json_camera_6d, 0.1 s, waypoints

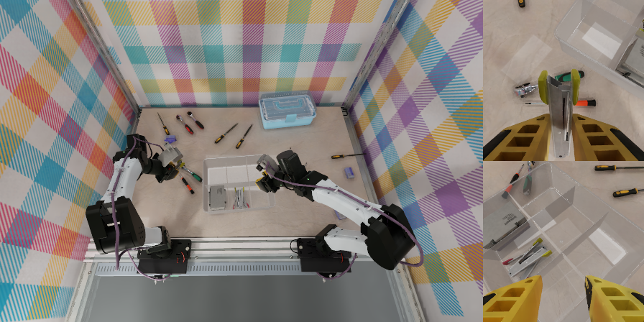R 80 66 903, -61 2 79, 58 -67 47, 38. L -269 34 926, 48 13 87, 61 66 -43, 17. Camera 950, -1 -51 -86
{"right": {"position": [0.080, 0.066, 0.903], "rotation": [-0.537, -0.745, -0.395, 0.583, -0.666, 0.466], "gripper": 0.038}, "left": {"position": [-0.269, 0.034, 0.926], "rotation": [0.630, -0.741, -0.233, 0.614, 0.659, -0.435], "gripper": 0.017}}

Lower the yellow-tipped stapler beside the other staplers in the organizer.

{"right": {"position": [0.069, 0.025, 0.879], "rotation": [-0.377, -0.577, -0.724, 0.337, -0.814, 0.474], "gripper": 0.041}, "left": {"position": [-0.188, -0.002, 0.904], "rotation": [0.508, -0.658, -0.556, 0.443, 0.753, -0.487], "gripper": 0.004}}
